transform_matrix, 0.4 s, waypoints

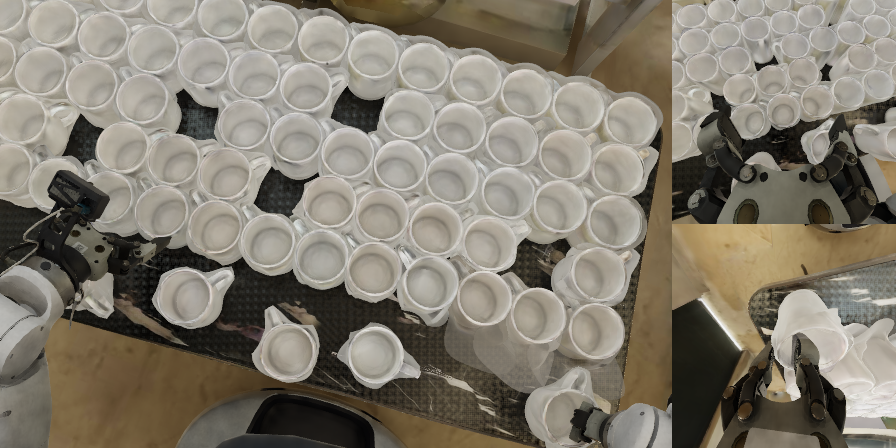R 234 -382 86, 0 0 -100, 17 98 0, 20. L 353 338 198, 78 -24 -58, -28 -96 3, 121. Camera 236 8 1144, 18 5 -98, 26 -97 0
right matrix: -0.985 0.174 -0.005 0.234 0.174 0.985 -0.002 -0.382 0.004 -0.003 -1.000 0.086; gripper: 0.020
left matrix: 0.566 -0.275 0.777 0.353 -0.135 -0.961 -0.242 0.338 0.813 0.031 -0.581 0.198; gripper: 0.121

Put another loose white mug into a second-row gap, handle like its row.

right matrix: -0.987 0.163 -0.002 0.236 0.163 0.987 0.005 -0.381 0.003 0.005 -1.000 0.162; gripper: 0.014
